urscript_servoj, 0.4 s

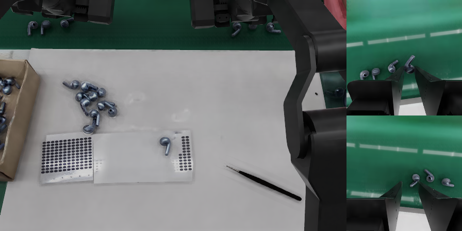R joints 6 138 118 -44 0 1, 568 -168 57, 44 5 -90, 10 -100 -1, 27. L joints -7 141 123 -44 0 0, 582 153 59, 47 -6 -88, -13 -99 0, 16. Camera 85 -48 630, 42 0 -91, 1 -100 0
servoj([0.1132, 2.4075, 2.0646, -0.7722, 0.0002, 0.0146]) # right
rq_move(176) # right
servoj([-0.1308, 2.4568, 2.1405, -0.7663, -0.0046, 0.0037]) # left
rq_move(209) # left

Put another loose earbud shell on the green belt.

servoj([0.3958, 2.1505, 1.7043, -0.9567, -0.0018, 0.1641]) # right
rq_move(173) # right
rq_move(229) # left
